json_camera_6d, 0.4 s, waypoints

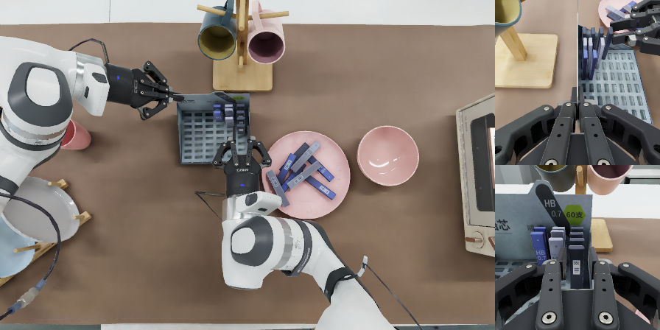R -14 -79 773, -3 -93 36, 100 -3 0, 30. L -161 -156 747, 77 6 63, 2 99 -12, 3. Camera 854, 0 -12 -99
{"right": {"position": [-0.014, -0.079, 0.773], "rotation": [-0.006, -0.359, -0.933, 1.000, -0.028, 0.004], "gripper": 0.030}, "left": {"position": [-0.161, -0.156, 0.747], "rotation": [0.635, -0.103, -0.765, 0.020, 0.993, -0.117], "gripper": 0.003}}

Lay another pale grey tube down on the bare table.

{"right": {"position": [-0.013, -0.054, 0.748], "rotation": [-0.044, -0.447, -0.894, 0.999, -0.035, -0.032], "gripper": 0.030}, "left": {"position": [-0.164, -0.155, 0.752], "rotation": [0.645, -0.103, -0.757, 0.012, 0.992, -0.125], "gripper": 0.000}}
